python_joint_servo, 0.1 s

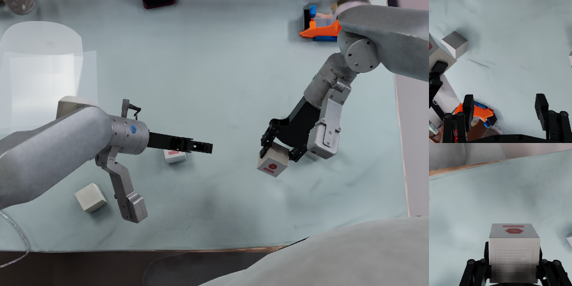R joints 79 34 -127 -69 21 -54 44, 323 -112 135, -44 57 -69, 51 79 33, 38. L joints -73 44 107 -94 62 -38 -3, 366 43 162, -2 -63 -78, 41 70 -58, 63. Camera 137 48 985, 27 -6 -96, -21 -98 0
right.servo_j([1.384, 0.597, -2.209, -1.197, 0.368, -0.936, 0.761])
right.gripper.move(0.038)
left.servo_j([-1.283, 0.773, 1.862, -1.636, 1.074, -0.668, -0.058])
left.gripper.move(0.063)

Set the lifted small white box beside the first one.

right.servo_j([1.343, 0.598, -2.176, -1.181, 0.496, -0.879, 0.798])
right.gripper.move(0.000)
left.servo_j([-1.238, 0.809, 1.814, -1.693, 0.889, -0.613, -0.194])
